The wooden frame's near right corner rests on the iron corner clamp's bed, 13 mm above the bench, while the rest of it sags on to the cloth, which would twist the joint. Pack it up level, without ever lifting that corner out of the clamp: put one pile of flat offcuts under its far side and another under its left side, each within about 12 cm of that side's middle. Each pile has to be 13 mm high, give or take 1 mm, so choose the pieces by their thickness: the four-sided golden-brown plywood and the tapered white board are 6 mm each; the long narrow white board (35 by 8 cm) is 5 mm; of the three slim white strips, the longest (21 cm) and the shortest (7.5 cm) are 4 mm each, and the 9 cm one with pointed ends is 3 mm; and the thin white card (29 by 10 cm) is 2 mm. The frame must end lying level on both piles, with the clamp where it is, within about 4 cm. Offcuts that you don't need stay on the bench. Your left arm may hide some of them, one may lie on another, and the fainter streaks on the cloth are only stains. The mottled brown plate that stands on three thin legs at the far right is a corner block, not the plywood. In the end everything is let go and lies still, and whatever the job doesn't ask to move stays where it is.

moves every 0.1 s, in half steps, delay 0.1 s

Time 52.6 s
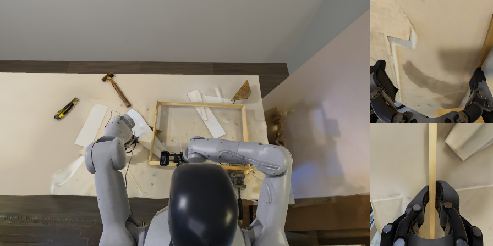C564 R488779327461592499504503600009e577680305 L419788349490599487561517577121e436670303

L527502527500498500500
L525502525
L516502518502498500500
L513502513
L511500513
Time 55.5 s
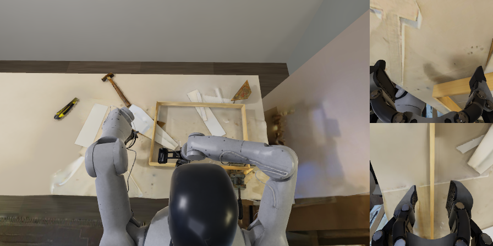C564 R488767327464593501504500600049e578673301 L421773349490599487559517579121e440660298

hold
hold
hold
hold
hold
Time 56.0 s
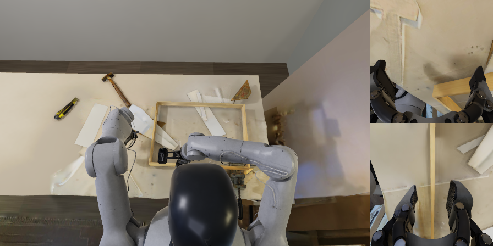C564 R488767327463593501504501600049e578673301 L421773349490599487559517579121e440660298

hold
hold
hold
hold
hold
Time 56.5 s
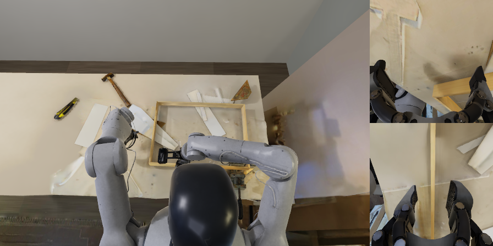C564 R488767327463593501504501600049e578673301 L421773349490599487559517579121e440660298

hold
hold
hold
hold
hold
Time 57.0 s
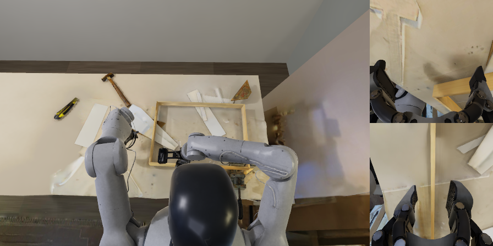C564 R488767327463593501504501600049e578673301 L421773349490599487559517579121e440660298

done
